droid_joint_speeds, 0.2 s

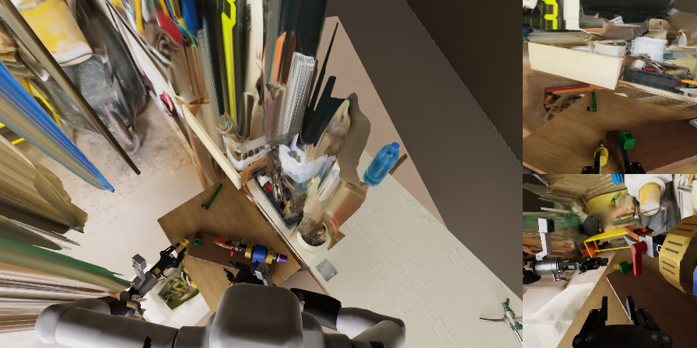R joints 14 35 -83 -99 41 -20 -8, 256 133 25, 46 88 -13, 82 -48 -33, 28. L joints -35 75 113 -83 -86 -64 -22, 327 339 -3, 82 -53 -21, -51 -84 16, 31. Camera 37 12 1202, 47 2 -88, 5 -100 1

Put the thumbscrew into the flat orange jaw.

[0.00, 0.00, 0.00, 0.00, 0.00, 0.00, 0.00, 0.61, 0.11, -0.01, -0.06, 0.04, -0.21, 0.00, -0.17, 0.57]
